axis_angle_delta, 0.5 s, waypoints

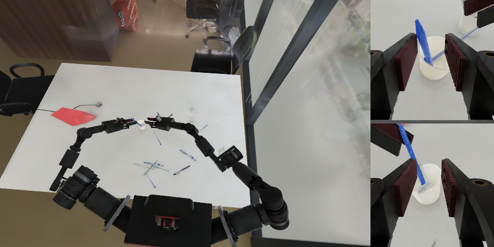R 592 281 114, 29 85 -44, 91 -39 -16, 27. L 578 388 105, 58 -65 -49, -64 -74 22, 30. Camera -91 -42 1367, 48 3 -88, 10 -99 2

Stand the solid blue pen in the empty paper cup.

right position: 0.0 -0.9 1.8; rotation: -0.41 0.59 0.70 0.9; gripper: 2.9
left position: -0.5 0.7 1.6; rotation: -0.47 0.72 -0.50 0.6; gripper: 3.1
